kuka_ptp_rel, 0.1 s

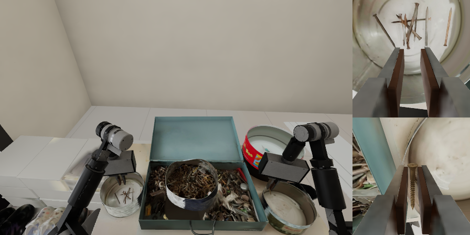R joints 136 -76 -97 -90 25 135 27, 532 -390 129, -1 4 -100, -26 -97 -4, 7. L joints -116 -110 121 -99 3 131 -43, 552 237 128, 0 0 -100, 14 -99 0, 13. Torso joints 416. Base. Camera 130 -2 777, 81 1 -59, 1 -100 0

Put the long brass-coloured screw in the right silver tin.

R: PTP_REL {A1 -1.84, A2 3.11, A3 0.92, A4 -1.85, A5 1.67, A6 -0.04, A7 -1.34}
R: GRIP(0.0)
L: GRIP(12.2)
SET_base({forward 0.0, left 0.0, turn_left -0.13})
